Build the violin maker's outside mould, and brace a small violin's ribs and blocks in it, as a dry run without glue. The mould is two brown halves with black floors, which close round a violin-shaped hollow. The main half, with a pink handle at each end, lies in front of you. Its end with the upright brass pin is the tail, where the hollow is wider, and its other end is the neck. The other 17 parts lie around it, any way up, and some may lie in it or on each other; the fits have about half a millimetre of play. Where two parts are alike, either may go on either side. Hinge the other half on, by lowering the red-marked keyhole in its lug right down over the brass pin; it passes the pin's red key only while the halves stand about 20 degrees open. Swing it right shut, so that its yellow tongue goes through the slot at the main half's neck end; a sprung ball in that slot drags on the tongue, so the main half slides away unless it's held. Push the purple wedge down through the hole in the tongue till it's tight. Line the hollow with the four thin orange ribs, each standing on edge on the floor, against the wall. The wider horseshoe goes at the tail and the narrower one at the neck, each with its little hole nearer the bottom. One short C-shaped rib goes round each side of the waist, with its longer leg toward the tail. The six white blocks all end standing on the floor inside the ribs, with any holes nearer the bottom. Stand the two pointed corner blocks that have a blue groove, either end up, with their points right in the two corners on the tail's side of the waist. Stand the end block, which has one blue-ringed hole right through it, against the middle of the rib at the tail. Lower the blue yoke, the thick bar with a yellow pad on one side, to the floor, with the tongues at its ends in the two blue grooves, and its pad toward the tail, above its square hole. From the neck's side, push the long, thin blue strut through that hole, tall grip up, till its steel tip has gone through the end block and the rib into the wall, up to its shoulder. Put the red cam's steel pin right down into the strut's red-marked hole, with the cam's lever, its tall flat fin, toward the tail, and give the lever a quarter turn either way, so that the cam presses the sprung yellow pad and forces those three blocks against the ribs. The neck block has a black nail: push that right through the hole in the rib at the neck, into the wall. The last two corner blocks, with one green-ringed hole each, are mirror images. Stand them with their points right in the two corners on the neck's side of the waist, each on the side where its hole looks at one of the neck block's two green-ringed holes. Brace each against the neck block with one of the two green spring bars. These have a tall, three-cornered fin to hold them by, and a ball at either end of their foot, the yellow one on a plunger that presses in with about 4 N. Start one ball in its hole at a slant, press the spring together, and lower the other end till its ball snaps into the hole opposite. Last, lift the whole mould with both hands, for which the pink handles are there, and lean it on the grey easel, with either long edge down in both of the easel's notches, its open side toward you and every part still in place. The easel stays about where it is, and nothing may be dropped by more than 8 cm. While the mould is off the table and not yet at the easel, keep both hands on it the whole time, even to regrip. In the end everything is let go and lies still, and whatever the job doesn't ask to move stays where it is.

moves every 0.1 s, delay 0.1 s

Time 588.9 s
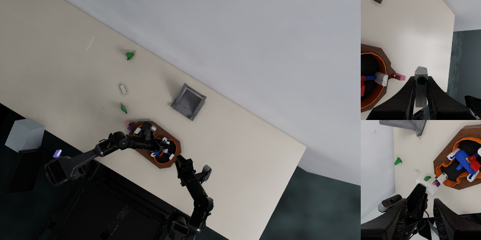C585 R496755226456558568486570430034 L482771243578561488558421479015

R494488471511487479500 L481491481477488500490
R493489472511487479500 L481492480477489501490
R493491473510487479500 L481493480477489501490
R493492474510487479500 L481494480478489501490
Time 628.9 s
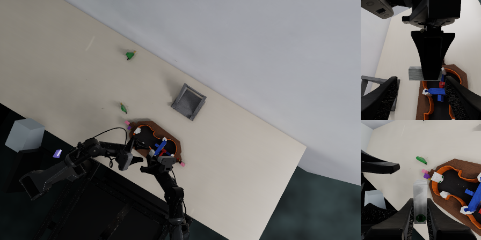C585 R464765231448558562572569496015 L459757234580558486455543422066

R506487494504491487490 L473480505502497500500
R507488495504489485490 L468476504501496499500
R506491497503490486490 L470478502500496500500
R507493498503490486490 L470480491495495501500
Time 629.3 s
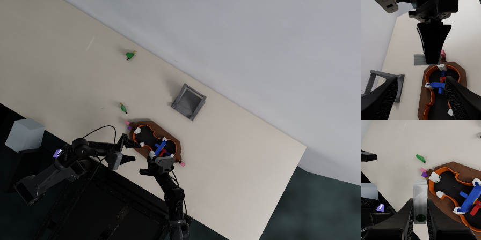C585 R465761230449562559580560506015 L450749236582556490459545421066

R509496499503491485490 L470482482490495502500
R509498500502492486490 L473486481489495502500
R511501501502491484490 L481493477485495504466
R512502502502490481490 L488500474482496505466
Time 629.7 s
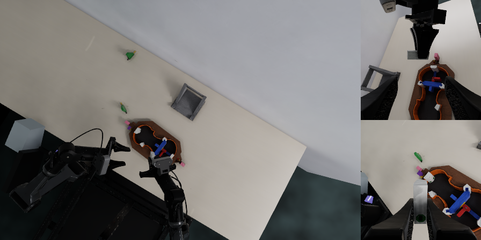C585 R467759230452567557587547517015 L442743231583555489464536414060

R514503502503489479490 L493506475479494507479
R516504503503488478490 L496510476478495508500
R516506503502488478490 L497515479477494509500
R516508503502488478490 L498520482477493511500
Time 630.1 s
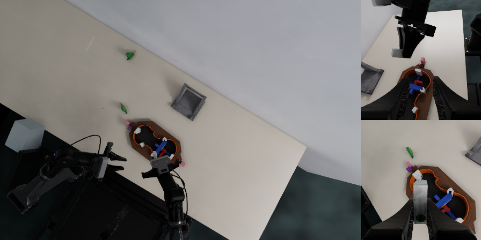C585 R471759230461574555592527529015 L440742224581556482469514406033

R517510503501488478490 L498522485478492512500
R518512503501488478490 L498523488478491512500
R518514504501488478490 L497525492480490513500
R519515505501487477490 L497526495480490514500
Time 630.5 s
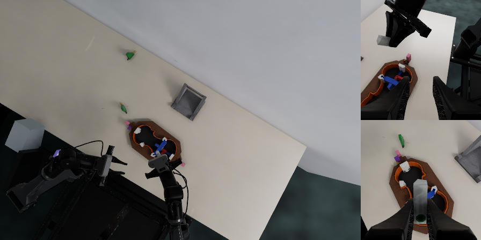C585 R476761231471580553591505541015 L440746219578558475478488403033

R519517505501487477490 L498527498481489514500
R520518506500487478490 L497528500482488514500
R520520506500487478490 L496530502482487515500
R520522506500487478490 L496530505483486515500
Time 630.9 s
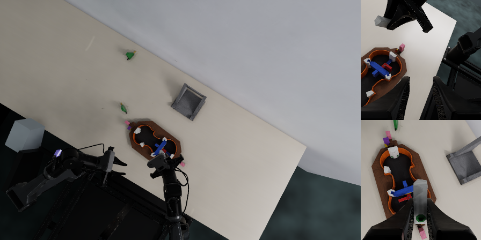C585 R482766232482584551582484555015 L439751217574561473493467406033

R520524507499487478490 L496529506483485515500
R520525508499487479490 L496529507484485514500
R517527509499488481490 L495528508484484514500
R515528510500489483490 L495528510485484514500
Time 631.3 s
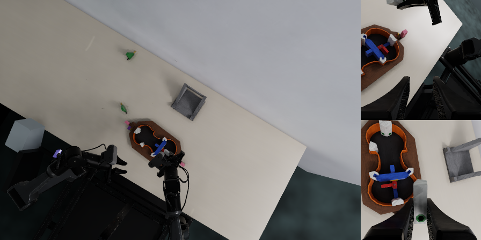C585 R487773234494587548568468566015 L438758218569566472514449415033

R510520508500493489490 L495527511485483514500
R506511506500497494490 L496527512485483513500
R503504504 L496526512486483513500
R502502503 L495526512486483513500
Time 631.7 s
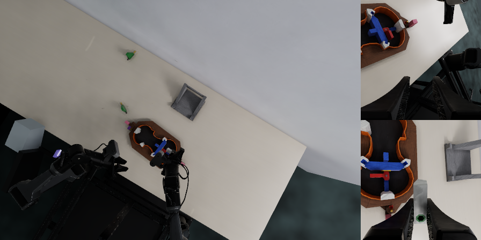C585 R490779235500588548558461572015 L436764220565570471535438430033

R502502502 L495524512486482512500
R502502502 L495524513486482512500
R502501502 L496523513486482512500
R501501502 L497522513486482512500
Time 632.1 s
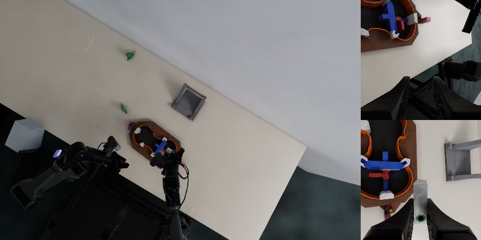C585 R490779236500588548558461572015 L435769223563573472555433449033

R501501502 L498521512485482511500
R501501502 L498520512485482510500
L499518513485482510500
L501516512484482509500
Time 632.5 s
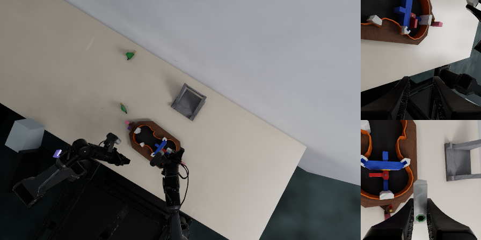C585 R490779236500588548557461572015 L435773226560575472569433473033

L504513512483482508500
L506510512483482506500
L510506513483482505500
L513503514483483503500
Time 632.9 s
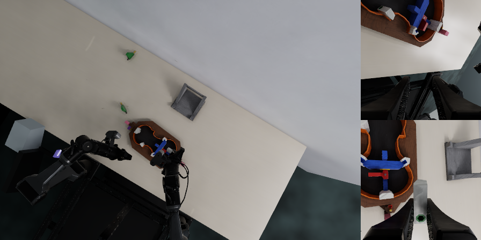C585 R490780236501588547558461572015 L436776229560574470578437500033

L516499516482483502500
L518498516482483501500
L522495517481484500500
L525493517481485499500
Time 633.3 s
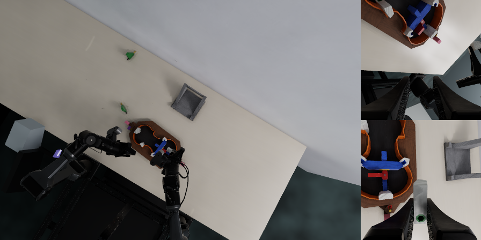C585 R490779236501588548558461571015 L441775234565569468576442527033

L529491519480486497500
L531490520480486496500
L535490519480487495500
L539490517481489494500
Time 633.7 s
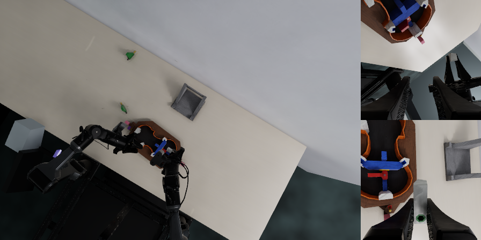C585 R490779236501588548558461571015 L451771239572560465568448552033

L530493512486492495500
L530498508489495496500
L530502504491497497500
L530503503492498497500
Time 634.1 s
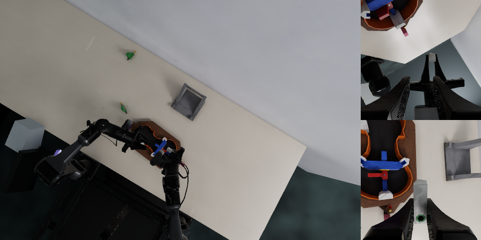C585 R490779236501588548558461571015 L461769243579549463560454566033

L526504503493497497500
L519504502495498498500
L515506500497499499500
L512507498
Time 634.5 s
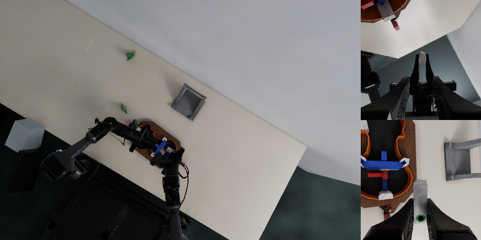C585 R490779236501588548558461571015 L469769244581544462557457570033

L511507497499500500500
L510508497
L509508498499501500500
L509508498
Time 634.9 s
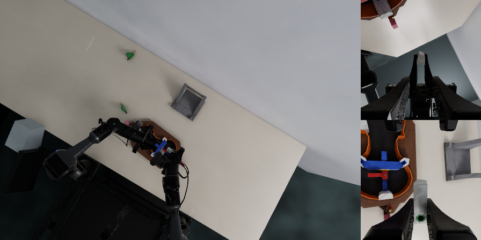C585 R490779236501588548558461571015 L472770243581543461556459572033

L509508498
L506506498
L504505499
L502505500
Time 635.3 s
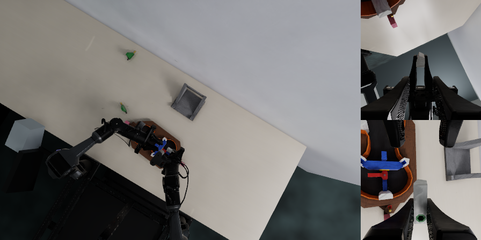C585 R490779236501588548558461571015 L474771242581542460557459572033

L502505501
L501505501
L501505500
L501505500
L501505500
L501505500
L501505500
L501504500
L500503500
L500502500
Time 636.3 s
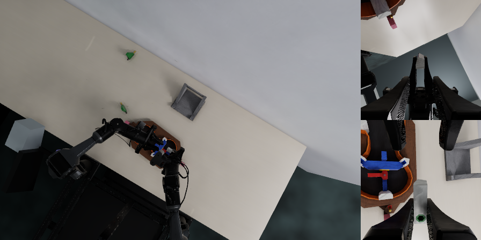C585 R490779236501588548558461571015 L475771242581542460557459572033

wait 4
L505505497
L510508494499500500500
L514510492
L515509493
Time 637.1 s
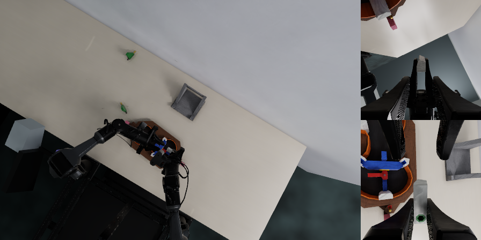C585 R490779236501588548558461571015 L477773241581543460557459571033

L510505496
L509503497
L509502497
L509502497
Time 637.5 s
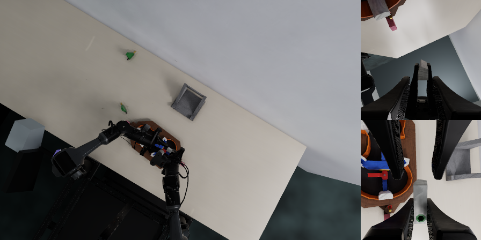C585 R490779236501588548558461571015 L480776239581543459557460572033

L508501497
L508501497
L507501497
L506501498
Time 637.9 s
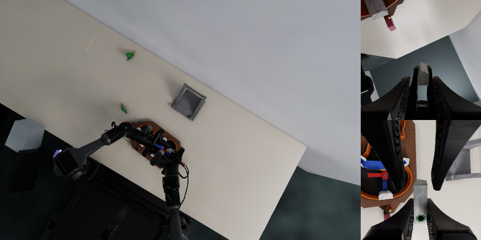C585 R490779236501588548558461571015 L482777237581543459557460572033

L506501498
L505500499
L503499500
L501498501
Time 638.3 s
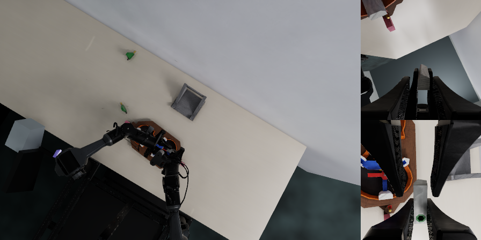C585 R490779236501588548558461571015 L484778237581543460557460572033

L501497501
L501497501
L501498501
L500498501
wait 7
L500499500500500499468
L500499499500500499468
L500499499500501499482
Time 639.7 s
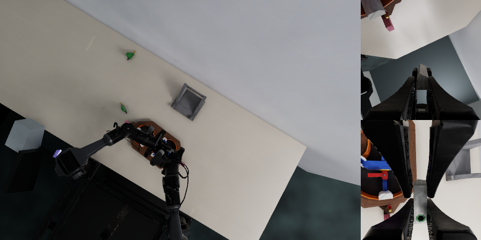C585 R490779236501588548558461571015 L484778237581542460557459572017

L500500499500501500486
L500500499499501500486
L500500499499501500486
hold
L500500498
L500499498
L499500498
L499500498
L499500498
L499500498
L499500498
L499500498
L499500498
L500500498
L500500498
L499500498
L499499498
L500499498
L500499498
L499499498
L499499498
L500499498
L500499498
L500499498
L499499498
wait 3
R500500500500500500515
R500500500500500500515
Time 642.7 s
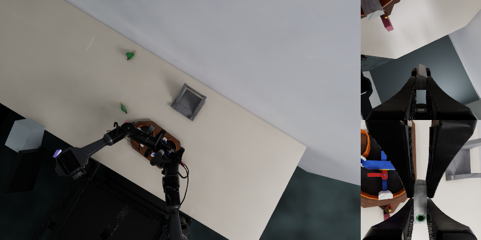C585 R490779236501588548558461571016 L485778237581542459557459572015

R500500499500500500513
hold
L501501503
L501501502
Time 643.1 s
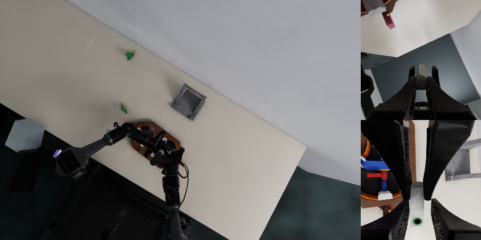C585 R490779236501588548558460571029 L484777236581541458558460571015

L501501502
R500497497 L501501502
R500493495 L501501503
R500488492 L501501503
R500483489 L501501503
R500478487 L501501503
R500475485 L500501503
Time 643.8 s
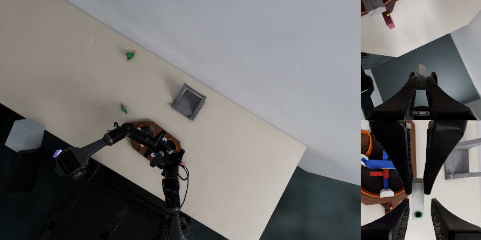C585 R490776234501588548558460571029 L484777236581541458558460571015

R505479482500504504500 L493499506504500500490
R509484480500509508500 L486497510507503499490
R511489477500514513500 L481498510513507499490
R514494475499518516500 L479500506518511499490
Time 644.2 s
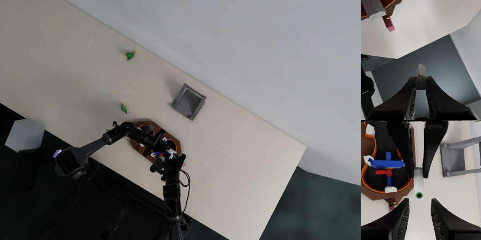C585 R491769229499587550562461568029 L483777238580543459558458569015

R513497474498519518500 L480503501520515498490
R512497474499519518500 L482504499521516498490
R510497475500519518500 L484505499521517498490
R509498475500519518500 L486506499521517498490
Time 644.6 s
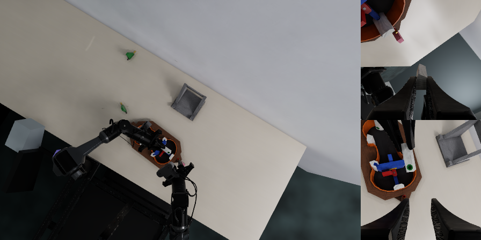C585 R496767222494586551580474554029 L477779240575551457567446551015

R507498477500520519500 L487506500521517498490
R506498477501519519500 L487507501521517498490
R504499478501519519500 L487508501521517498490
R504499479501519518500 L488508500521518498490
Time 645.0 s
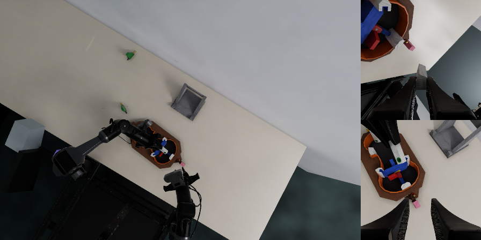C585 R499766215489583554593490535029 L473783240567559456573437526015

R503499481502519518500 L488508501520518498490
R502499481502519519500 L489507501520519498490
R502500483503518519500 L489508503519519499490
R501499484504518519500 L489508503519519499490
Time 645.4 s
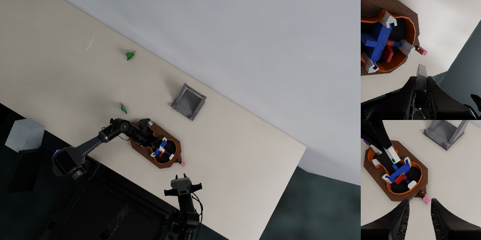C585 R500766208485579559599507515029 L469786241560568458574433499015

R501502486504518518500 L489509503519519499490
R501503487505518518500 L490511503519520500490
R501503492503513512500 L490511504518520500490
R501501497502507507500 L490511505518520500490
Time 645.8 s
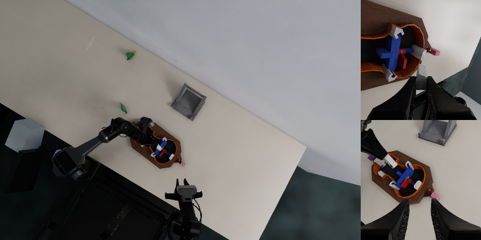C585 R500767203483574565597525497029 L466788243553575461571435472015

R500499500501503503500 L490512506517520500490
L491512506517521501490
L491512507517521501490
L491512507517521502490
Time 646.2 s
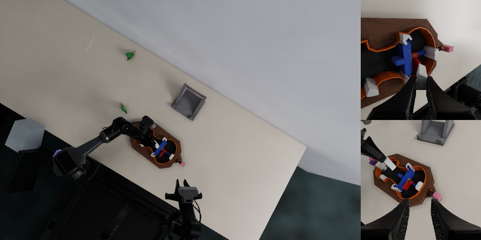C585 R500767203483572567596529493029 L464791246546582465562443447015

L491511508517521502490
L492511509516521502490
L492511510516521502490
L492511510516521502490
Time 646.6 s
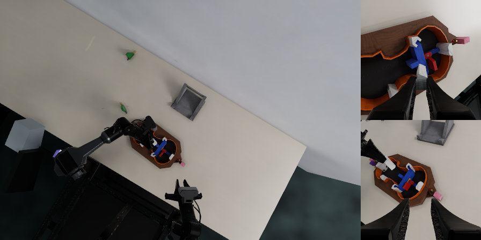C585 R500767202483572567595529493029 L461794249538588472549455425015

L493510510515522502490
L494510511515522502490
L494509512515522503490
L494509512515522503490
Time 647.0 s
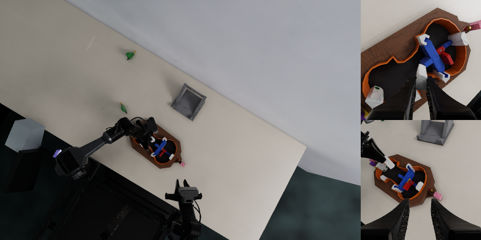C585 R500767202483572567595530493029 L459797252530593478531469410015

L495509513515522503490
L496510513515522503490
L496510513514521504490
L497509513513520503490
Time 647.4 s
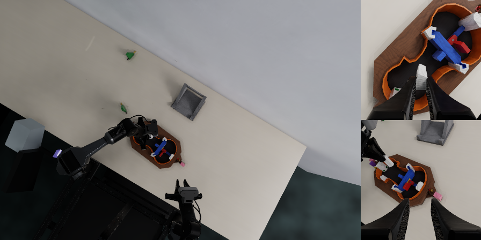C585 R500767202483572567595530493029 L456799255522596486510483402015

L499507511511515502490
L501507509509512501490
L502508508507510501490
L501510507506509501490
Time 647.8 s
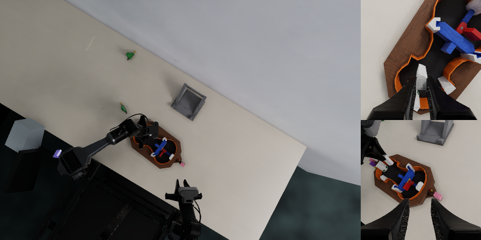C585 R500767202483572567595530493029 L455801258518598492495493400015

L501510507506509501490
L501509506506508500490
L501507504504506500490
L500506502503504501490
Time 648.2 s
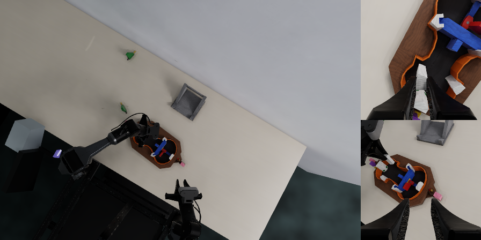C585 R500767202483572567595530493029 L456803260517598496487498401015

L500506501
L500505500
L500505500
L500504500
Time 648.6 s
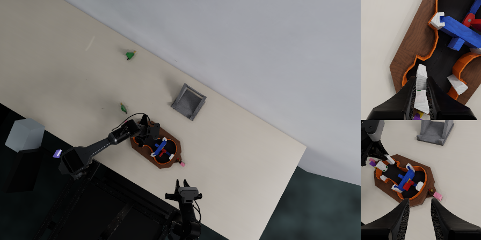C585 R500767202483572567595530493029 L455804260516599497485499401015

L500504501
L500504501
L500504501
L500504501
L500504501
L500503500
L500503499
L500502499
hold
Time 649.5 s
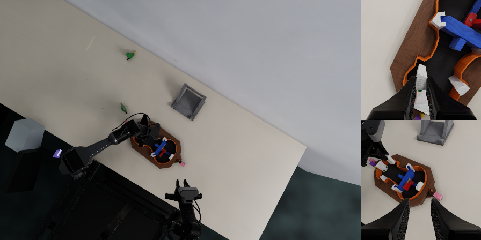C585 R500767202483572567595530493029 L456804261516599497485500401015

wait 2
L500504500
L500507500
L500509500500500499490
L500509499
L500509499
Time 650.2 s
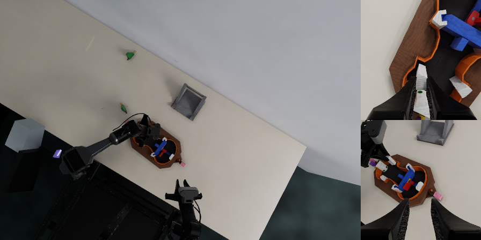C585 R500767202483572567595530493029 L456806261516599498484500401015

L501509500
L501506499
L502506499
L502507499
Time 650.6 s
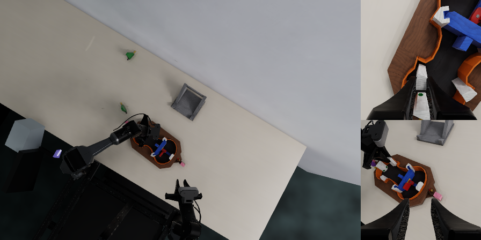C585 R500767202483572567595530493029 L455809261516599498484501401015

L502508499
L501506498
L502506498
L503507498
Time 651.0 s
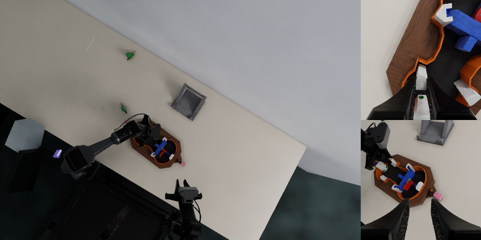C585 R500767202483572567595530493029 L455811261516599498484501401015

L504506498
L504506499
L505506499
L506505499
